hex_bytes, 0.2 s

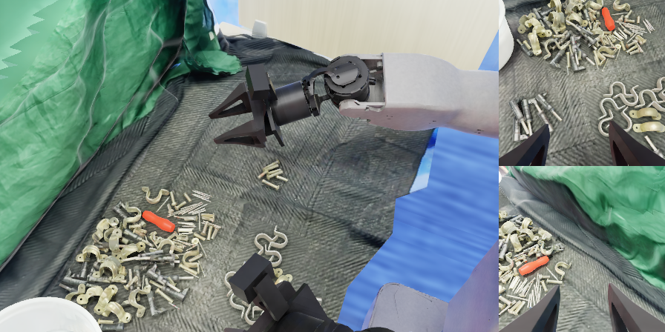R -48 538 512, -94 31 -12, -21 -27 94, 41. L -4 571 216, -58 65 50, 65 0 76, 49. Camera 684, 0 78 63, 100 0 0

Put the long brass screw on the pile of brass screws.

7F27E484D93D7F462B895800800800800800800721
